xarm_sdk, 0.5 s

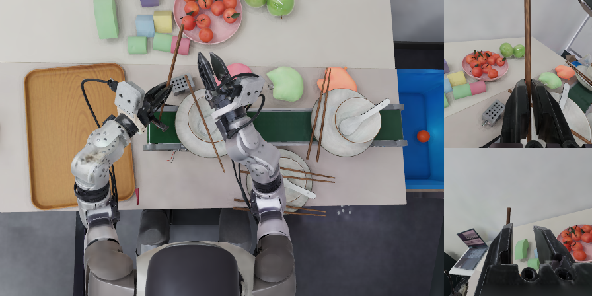R 401 -16 323, 91 42 3, 37 -77 -53, 21. L 372 59 238, 74 -64 -21, -59 -77 25, 5. Camera 162 1 934, 12 -8 -99, 0 -100 8
right.set_servo_cartesian([400.7, -16.0, 323.1, -86.3, -58.2, -68.6])
right.set_gripper_position(210)
left.set_servo_cartesian([371.7, 59.1, 238.0, 130.5, -70.8, 10.5])
left.set_gripper_position(49)

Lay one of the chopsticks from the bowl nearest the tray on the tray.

right.set_servo_cartesian([399.3, -10.3, 297.4, -107.9, -62.5, -47.6])
right.set_gripper_position(226)
left.set_servo_cartesian([363.9, 130.7, 193.7, 144.4, -63.0, 3.7])
left.set_gripper_position(0)
